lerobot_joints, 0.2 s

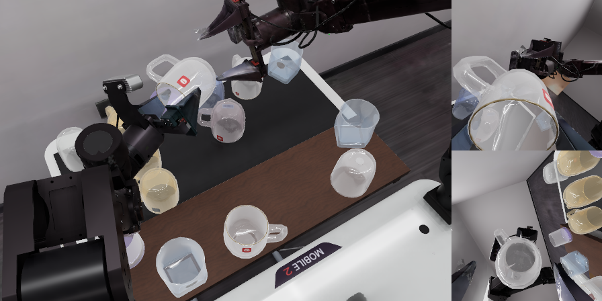R joints 18 108 73 6 -64 80, 398 -17 278, 8 97 -21, -34 -17 -92, 87. L joints -16 95 31 69 45 -34, 350 77 275, 48 -87 4, -74 -38 55, 78. Camera -78 235 785, 48 -28 -83, -50 -87 0
{"right_j1.pos": 18.3, "right_j2.pos": 108.5, "right_j3.pos": 73.0, "right_j4.pos": 5.7, "right_j5.pos": -64.2, "right_j6.pos": 79.9, "right_grip.pos": 99, "left_j1.pos": -15.9, "left_j2.pos": 94.5, "left_j3.pos": 30.7, "left_j4.pos": 68.8, "left_j5.pos": 45.0, "left_j6.pos": -34.1, "left_grip.pos": 88}

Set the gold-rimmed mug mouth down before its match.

{"right_j1.pos": 22.2, "right_j2.pos": 107.5, "right_j3.pos": 70.3, "right_j4.pos": 10.3, "right_j5.pos": -60.8, "right_j6.pos": 83.9, "right_grip.pos": 100, "left_j1.pos": -15.9, "left_j2.pos": 94.5, "left_j3.pos": 30.7, "left_j4.pos": 68.8, "left_j5.pos": 45.0, "left_j6.pos": -34.1, "left_grip.pos": 42}
